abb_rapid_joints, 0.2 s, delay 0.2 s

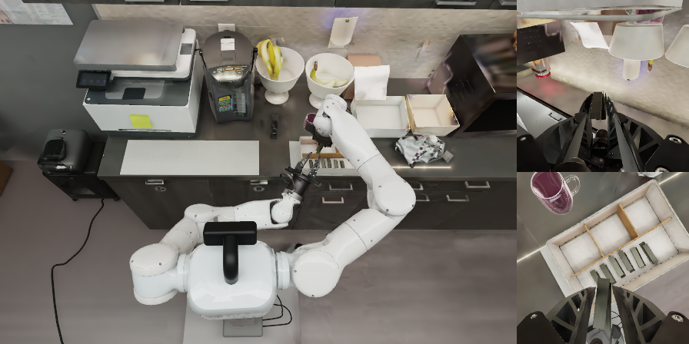R joints 23 -35 -16 -85 177 32 -85, 506 -329 168, 22 -13 -97, -49 -87 0, 16. L joints 43 -101 3 -63 149 26 -54, 460 -294 150, 79 -51 35, 54 84 1, 29. Camera -158 -44 1167, 48 -3 -88, -3 -100 2
T_ROB_R: MoveAbsJ [22.6,-34.8,-16.2,-85.1,176.7,31.8,-84.8], vmax, fine, tool0;
T_ROB_R: g_MoveTo 15.5;
T_ROB_L: MoveAbsJ [42.5,-100.6,3.1,-63.1,149.1,25.8,-53.6], vmax, fine, tool0;
T_ROB_L: g_MoveTo 29.2;

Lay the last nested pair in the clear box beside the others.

T_ROB_R: MoveAbsJ [21.3,-29.3,-16.5,-81.4,170.4,50.4,-77.5], vmax, fine, tool0;
T_ROB_R: g_MoveTo 10.9;
T_ROB_L: MoveAbsJ [43.9,-99.0,0.9,-70.3,139.9,12.2,-53.6], vmax, fine, tool0;
T_ROB_L: g_MoveTo 29.3;
